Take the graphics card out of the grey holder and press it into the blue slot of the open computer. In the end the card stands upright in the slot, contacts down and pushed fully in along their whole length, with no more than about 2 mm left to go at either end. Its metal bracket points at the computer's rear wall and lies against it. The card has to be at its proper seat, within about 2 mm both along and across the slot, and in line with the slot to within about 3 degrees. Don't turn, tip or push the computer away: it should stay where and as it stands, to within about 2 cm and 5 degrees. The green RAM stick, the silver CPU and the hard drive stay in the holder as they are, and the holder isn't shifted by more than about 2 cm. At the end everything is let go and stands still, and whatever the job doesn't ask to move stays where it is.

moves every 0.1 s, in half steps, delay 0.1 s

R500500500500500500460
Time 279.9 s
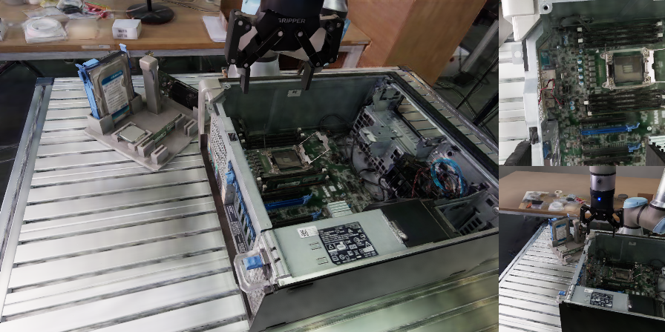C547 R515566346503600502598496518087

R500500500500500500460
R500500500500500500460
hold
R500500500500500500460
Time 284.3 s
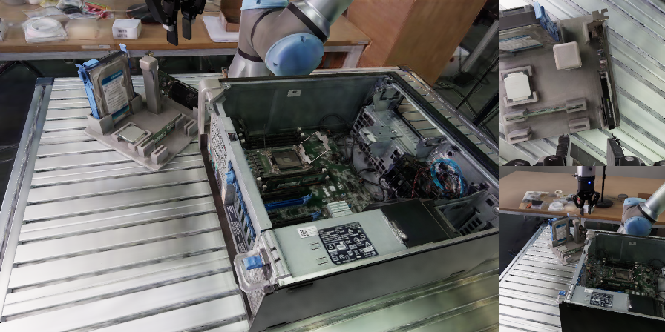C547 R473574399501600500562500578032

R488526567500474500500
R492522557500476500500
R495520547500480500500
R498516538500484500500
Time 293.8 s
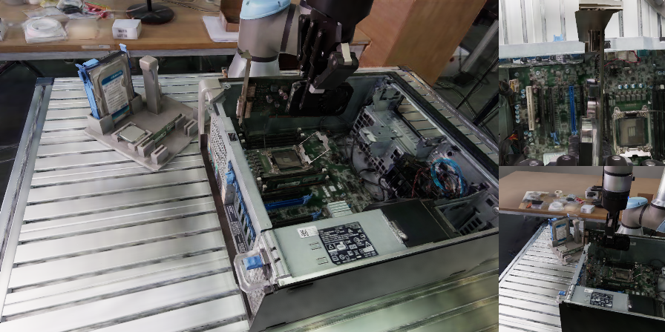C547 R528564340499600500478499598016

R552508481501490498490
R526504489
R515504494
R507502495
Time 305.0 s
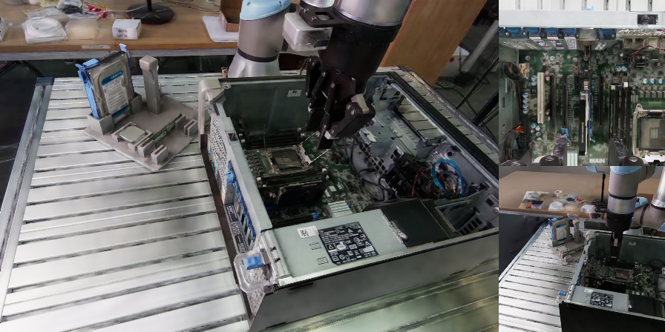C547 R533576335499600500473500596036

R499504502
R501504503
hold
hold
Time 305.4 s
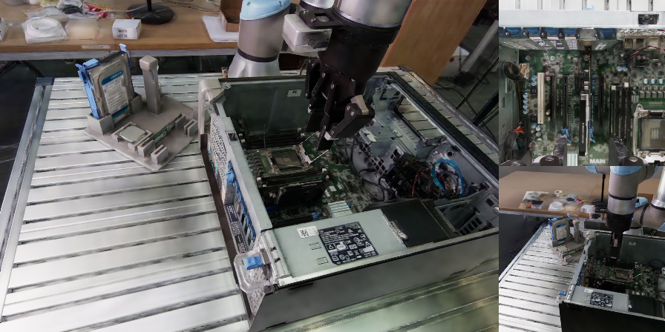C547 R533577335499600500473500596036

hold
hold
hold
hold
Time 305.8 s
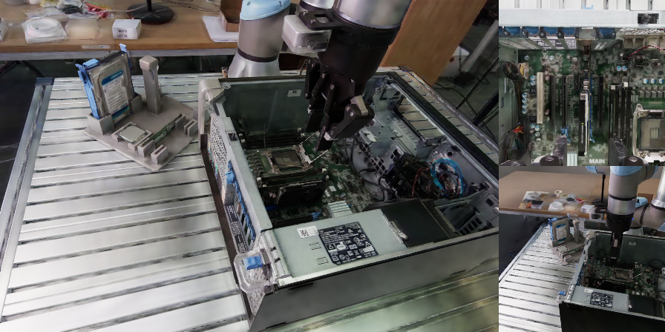C547 R533577335499600500473499596036

hold
hold
hold
hold
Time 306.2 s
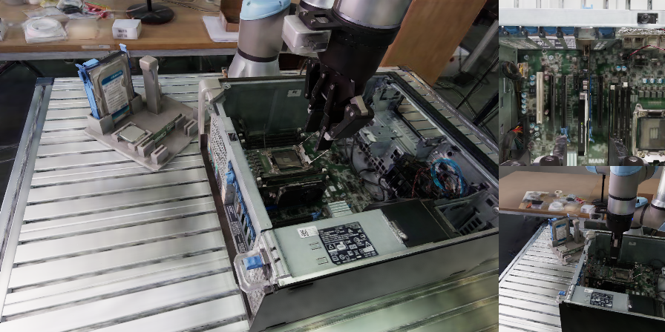C547 R533577335499600500473499596036

hold
hold
hold
hold
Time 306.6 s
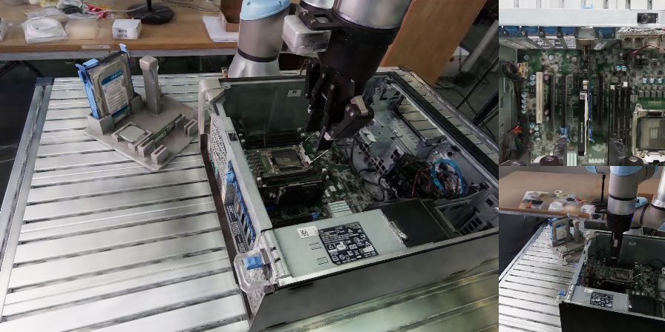C547 R533577335499600500473499596036

done
